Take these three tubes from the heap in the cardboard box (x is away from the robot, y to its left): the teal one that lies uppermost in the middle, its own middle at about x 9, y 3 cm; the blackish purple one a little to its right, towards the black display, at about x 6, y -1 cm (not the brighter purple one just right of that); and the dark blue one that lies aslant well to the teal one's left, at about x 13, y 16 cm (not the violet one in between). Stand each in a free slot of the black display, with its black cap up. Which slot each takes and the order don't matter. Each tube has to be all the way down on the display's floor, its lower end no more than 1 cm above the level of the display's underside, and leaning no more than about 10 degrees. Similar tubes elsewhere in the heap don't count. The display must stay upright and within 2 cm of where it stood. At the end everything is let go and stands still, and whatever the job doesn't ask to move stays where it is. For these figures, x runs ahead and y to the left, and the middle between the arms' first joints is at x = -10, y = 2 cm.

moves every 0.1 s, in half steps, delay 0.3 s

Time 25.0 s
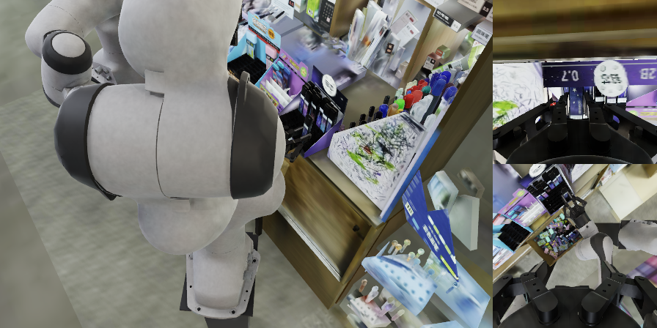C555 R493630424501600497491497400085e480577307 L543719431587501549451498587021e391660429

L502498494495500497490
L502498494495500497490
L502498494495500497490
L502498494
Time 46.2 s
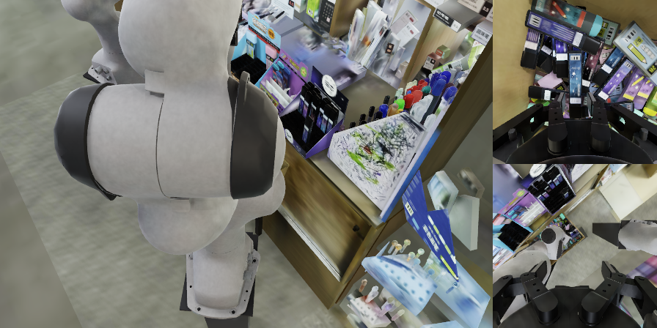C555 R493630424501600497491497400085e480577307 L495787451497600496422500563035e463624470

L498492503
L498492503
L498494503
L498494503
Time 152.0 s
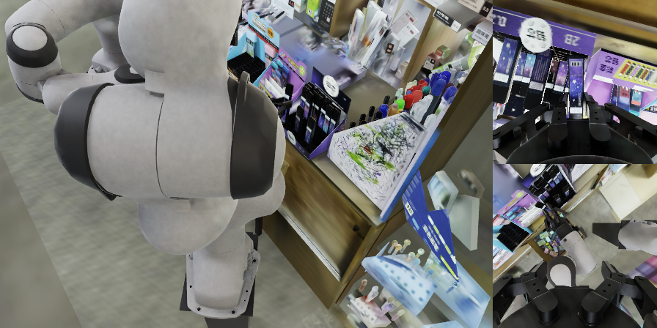C555 R493630424501600497491497400085e480577307 L529710453581526552442523578022e372657432

L497500512
L498502513
L501502513
L504504512
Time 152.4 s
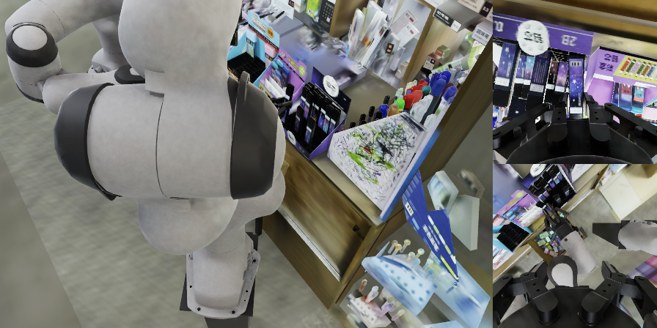C555 R493630424501600497491497400085e480577307 L530710453582525552443519580022e372657432

L504504512
L502504511e509488497
L500502510e507490497
L499502509
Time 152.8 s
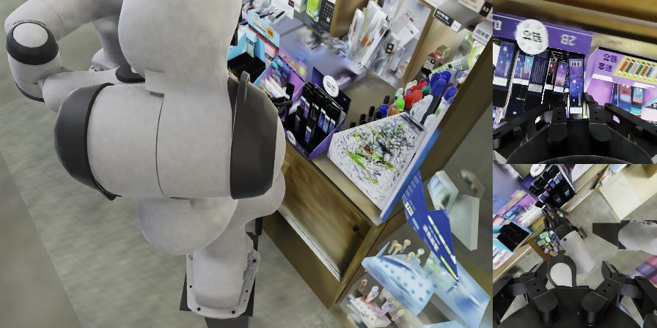C555 R493630424501600497491497400085e480577307 L530710454581526552443519580022e373655432

L497502508
L497502508
L497502508
L497500508
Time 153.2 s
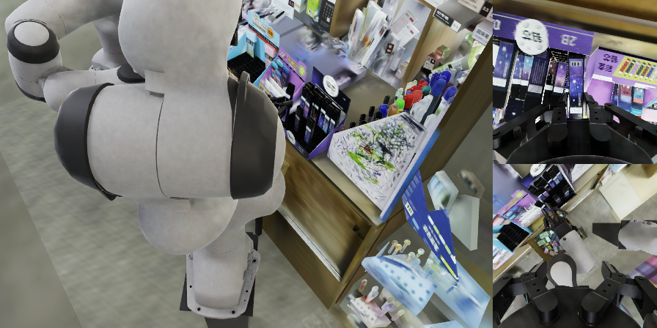C555 R493630424501600497491497400085e480577307 L530710454581526552443519580022e374655431

L497504505504500498490
L496506502509502497490
L494506498514502493490
L493508496518502491490
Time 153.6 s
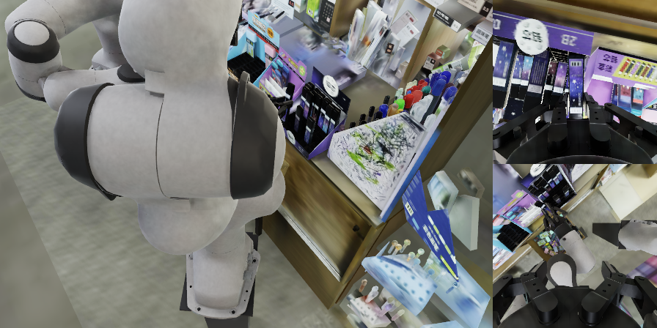C555 R493630424501600497491497400085e480577307 L530710454581526552443520580022e374654431

L491508492525502488490e478554512
L492510487529502486490e477562513
L493510481528504483490
L495512479528504483490
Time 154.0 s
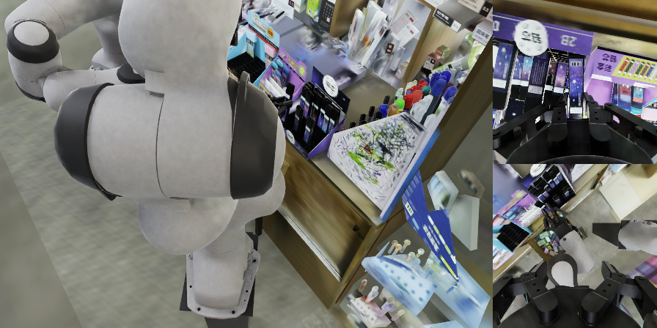C555 R493630424501600497491497400085e480577307 L530711455582524552443517580021e373655431

L496514478530506481490e483570515
L496514478530506481490e485564514
L496516478528504483490
L498514477526504484490
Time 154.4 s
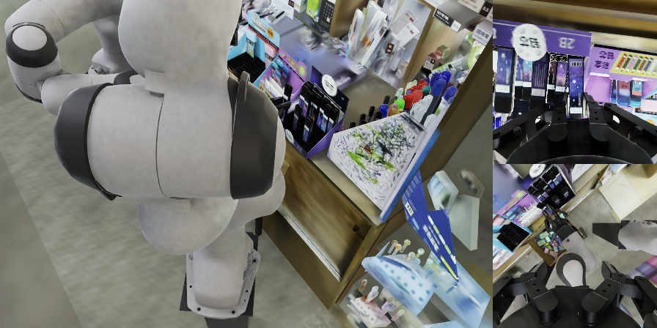C555 R493630424501600497491497400085e480577307 L528710454582516554444511582021e372658432

L500518478522504486490
L501522481519506486490e504538505
L502524482515506488490e509526501
L504522483512504489490
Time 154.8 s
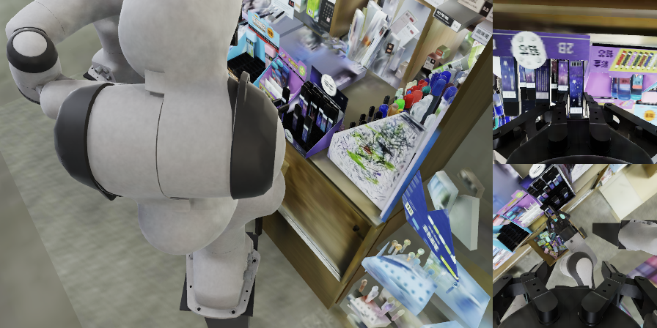C555 R493630424501600497491497400085e480577307 L527711452583506555445505583021e370661433

L507518483508502491490
L509514480507502493490e522502493
L511508481507502493490e521502495
L510506482504500493490
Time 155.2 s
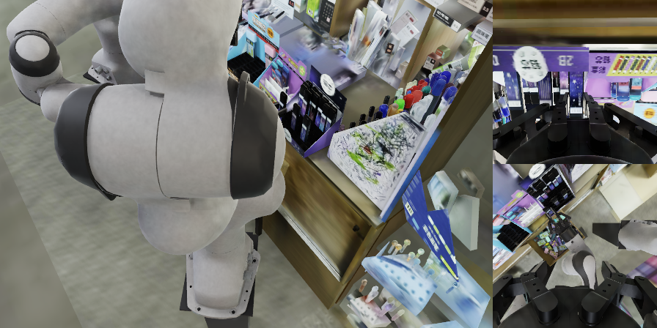C555 R493630424501600497491497400085e480577307 L526715452584500554446501584021e370663433

L510504482
L510500482
L510500482
L510500482
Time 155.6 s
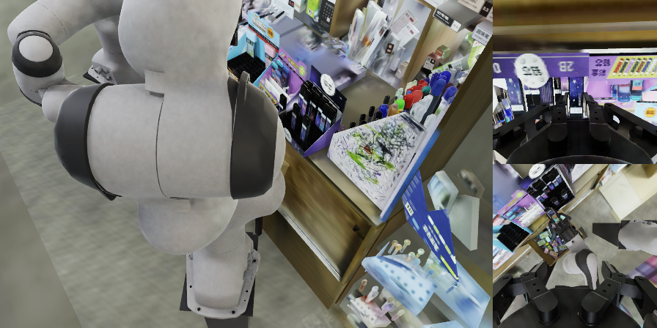C555 R493630424501600497491497400085e480577307 L526716451585497553447499585021e372662433

L508500484
L506500487
L504500493
L502500497
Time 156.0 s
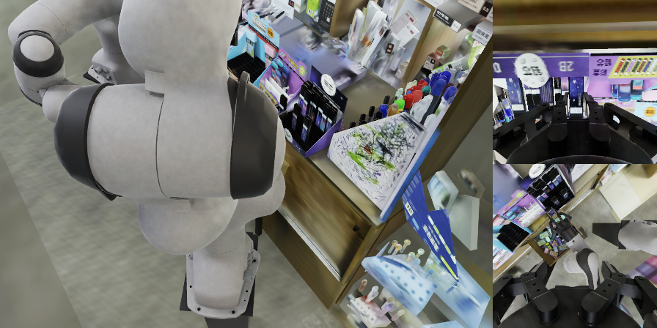C555 R493630424501600497491497400085e480577307 L526716450584496554446499584021e373662432

hold
hold
hold
L501498498500502500514
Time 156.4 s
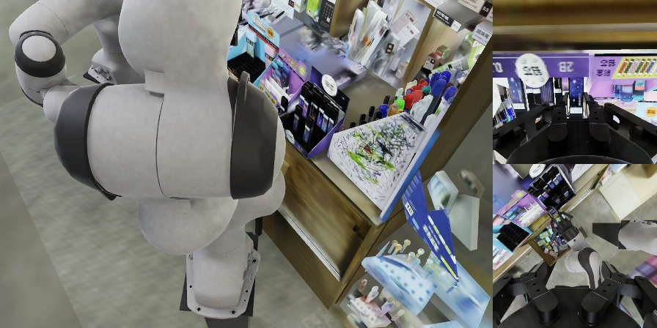C555 R493630424501600497491497400085e480577307 L527716449584496554446500584021e373662432

L501498498500502500513
L501498498500502500513
L500498500500502500508e512472493
Le512472493
L499500504
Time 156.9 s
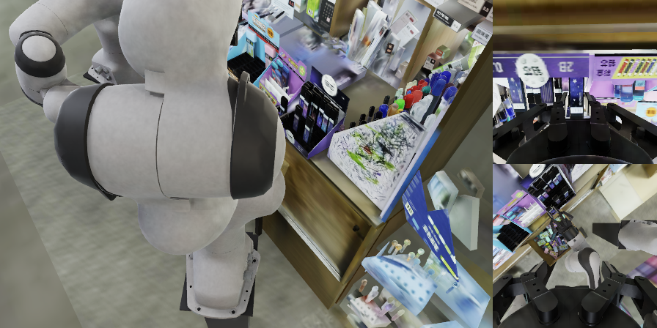C555 R493630424501600497491497400085e480577307 L527716449584496554446500584027e373662432

L496504507498496503500
L495504504498496503500
L493504503
L494504501
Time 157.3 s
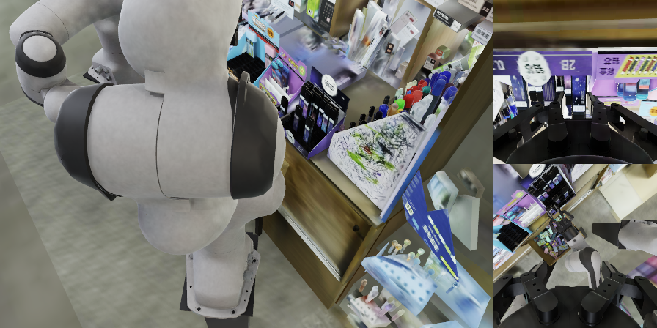C555 R493630424501600497491497400085e480577307 L528716449585493552448500586035e374662432

L494502501
hold
hold
hold
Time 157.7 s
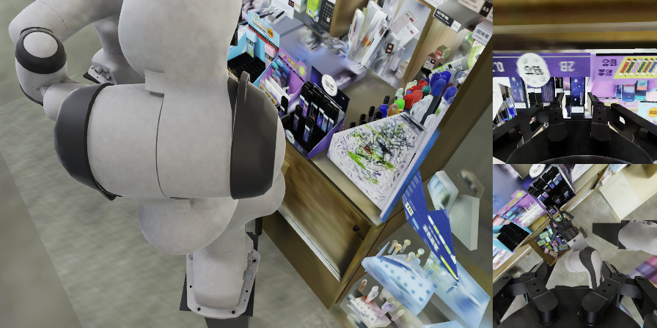C555 R493630424501600497491497400085e480577307 L527716449585495553447500585035e375659431

hold
L482496488
L467494478
L454494469e475462505
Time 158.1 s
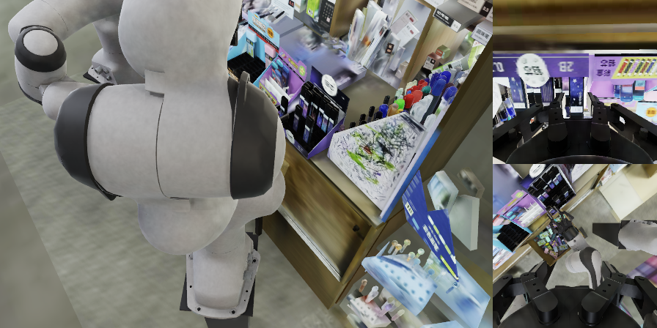C555 R493630424501600497491497400085e480577307 L527716449584496553446500584035e375658431

L459494472e481456504
L458494476
L463494483
L467492488
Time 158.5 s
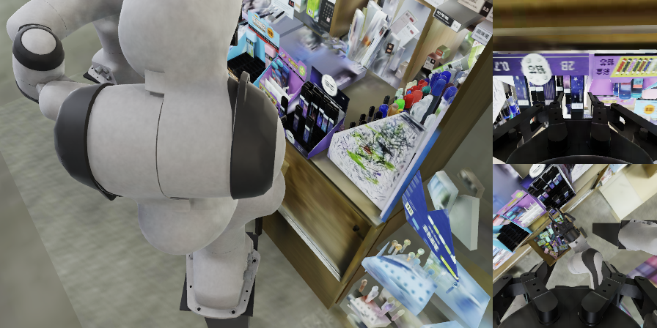C555 R493630424501600497491497400085e480577307 L524716447585494553447500585035e374657432

L469492489
L471494490e487472505
L471494493e488472504
L473496494
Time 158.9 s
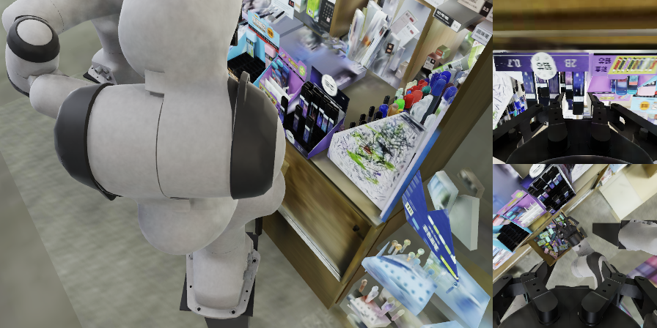C555 R493630424501600497491497400085e480577307 L520716443584495553447501585035e372652432

L474498492
L479496495
L484496499
L487496501
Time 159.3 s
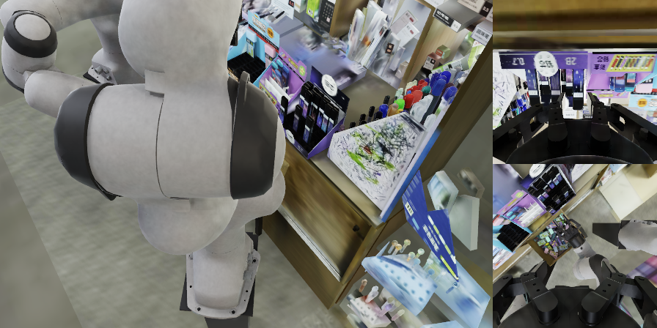C555 R493630424501600497491497400085e480577307 L517716442585494553447500585035e371649432

L489498502
L489498502
L491498503
L492496504
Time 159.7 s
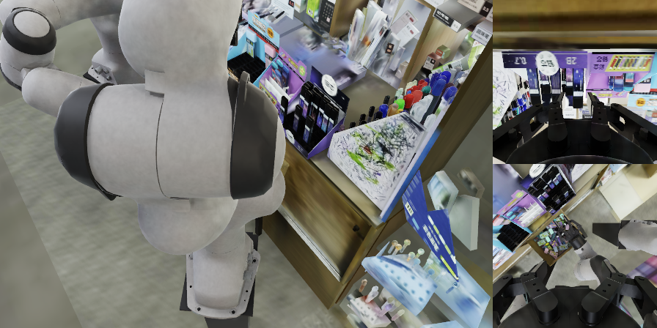C555 R493630424501600497491497400085e480577307 L516715441584495553447500585035e371647432

L494496506
L497496508
L499498504
hold
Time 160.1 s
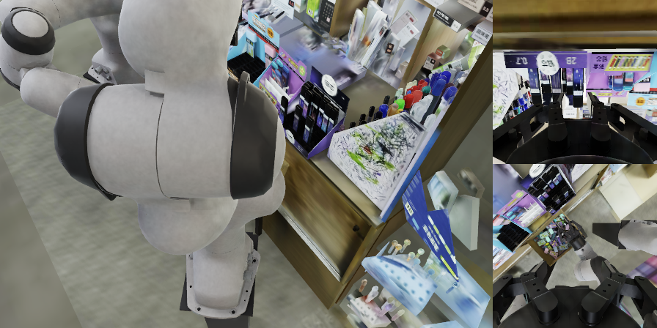C555 R493630424501600497491497400085e480577307 L515715440585495553447500585035e370647432

hold
hold
hold
hold
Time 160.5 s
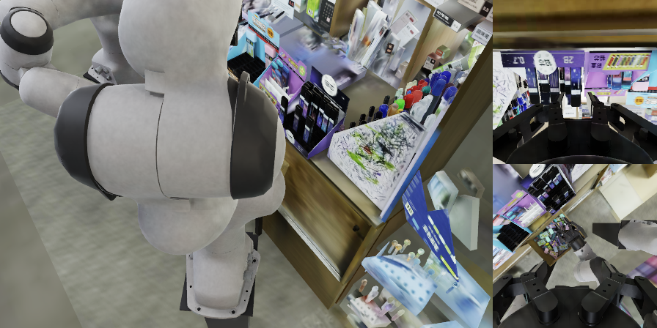C555 R493630424501600497491497400085e480577307 L514715441585494553447500585035e370647433

hold
hold
hold
hold
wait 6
